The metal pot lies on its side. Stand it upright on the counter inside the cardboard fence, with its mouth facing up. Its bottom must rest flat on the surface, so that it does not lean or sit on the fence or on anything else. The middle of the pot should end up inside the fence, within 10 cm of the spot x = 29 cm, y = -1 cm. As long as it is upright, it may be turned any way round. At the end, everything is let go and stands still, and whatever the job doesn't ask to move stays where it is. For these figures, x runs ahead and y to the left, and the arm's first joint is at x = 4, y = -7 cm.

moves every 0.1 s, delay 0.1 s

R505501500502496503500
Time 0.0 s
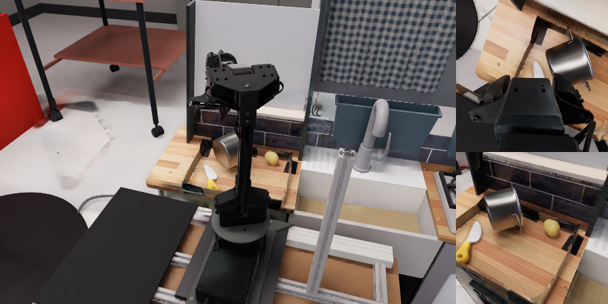C537 R488619443482597518403485482052

R509503499505492506500
R515506499507490509500
R520506499508490510500
R523506499508491511500
R524506499508491511500
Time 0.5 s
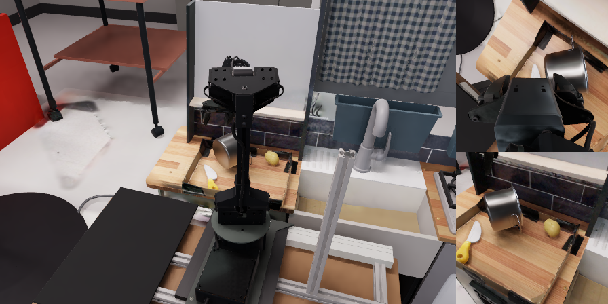C537 R493621443466591523411476462052

R524507499507490510500
R523507498506490511500
R522509497506490512500
R522509497506490512500
R520508497505489511500
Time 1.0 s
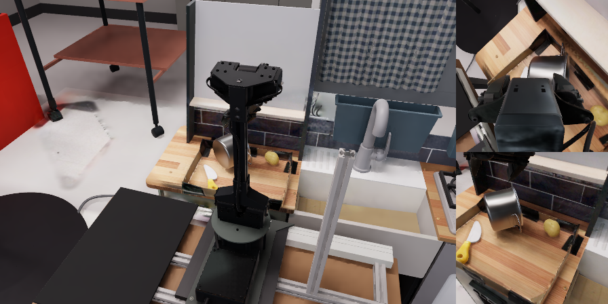C537 R503623443445579527426470439052

R517507498505490510500
R512504500504494508500
R510502501504495507500
R508501500505493507500
R508502500504493506500
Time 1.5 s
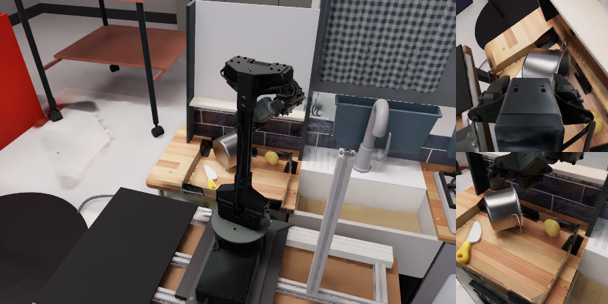C537 R509626442430568522442465427052

R507501501503495505500
R506501501505494506500
R506501501506492508500
R507501500505492508500
R505501501503496505500
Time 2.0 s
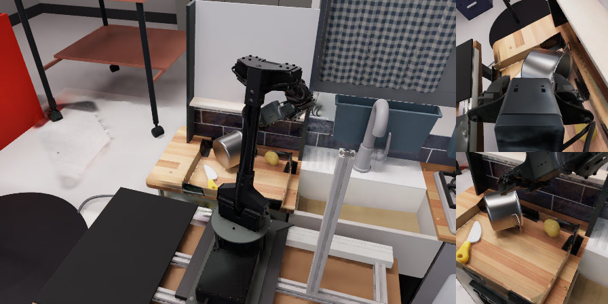C537 R512627441421559518455465418052

R502500501
hold
hold
hold
R500498501
hold
